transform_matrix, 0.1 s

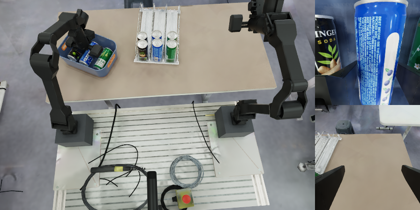R 346 -402 286, 77 2 -63, 2 -100 0, 86. L 385 336 39, -4 0 -100, -44 -90 2, 48. Camera -251 4 929, 35 -2 -94, -6 -100 0
right matrix: 0.633 0.019 0.774 0.346 0.011 -1.000 0.015 -0.402 0.774 -0.001 -0.633 0.286; gripper: 0.086
left matrix: 0.896 -0.443 -0.039 0.385 -0.443 -0.896 0.003 0.336 -0.036 0.015 -0.999 0.039; gripper: 0.048

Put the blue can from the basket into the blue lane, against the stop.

right matrix: 0.632 0.020 0.775 0.346 0.012 -1.000 0.016 -0.402 0.775 -0.001 -0.632 0.286
left matrix: 0.894 -0.446 -0.028 0.387 -0.447 -0.895 -0.003 0.336 -0.023 0.015 -1.000 0.078; gripper: 0.005
